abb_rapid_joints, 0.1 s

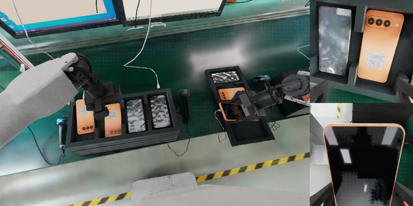R joints -38 -89 70 119 -25 -6 46, 370 -303 224, 4 57 -82, 100 4 7, 75. L joints 52 60 -68 -113 -15 -32 82, 463 193 251, -11 -17 -98, -16 98 -15, 89. Torso joints -205. Base. Head -9 63. Camera 168 49 803, 45 -6 -89, -15 -99 -1
T_ROB_R: MoveAbsJ [-38.0,-88.6,69.9,118.9,-25.1,-5.9,46.3], vmax, fine, tool0;
T_ROB_R: g_MoveTo 75.3;
T_ROB_L: MoveAbsJ [52.1,59.5,-68.1,-112.5,-15.2,-32.1,81.5], vmax, fine, tool0;
T_ROB_L: g_MoveTo 88.9;
Set_torso [-205.0];
Set_base [0.0,0.0,0.0];
Set_head [-8.6,63.1];

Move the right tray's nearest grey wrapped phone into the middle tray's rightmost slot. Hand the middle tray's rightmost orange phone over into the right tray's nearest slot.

T_ROB_R: MoveAbsJ [-36.5,-89.4,71.6,117.3,-18.8,-9.0,46.3], vmax, fine, tool0;
T_ROB_R: g_MoveTo 35.1;
T_ROB_L: MoveAbsJ [52.2,59.2,-69.8,-113.3,-23.2,-34.6,82.6], vmax, fine, tool0;
T_ROB_L: g_MoveTo 90.0;
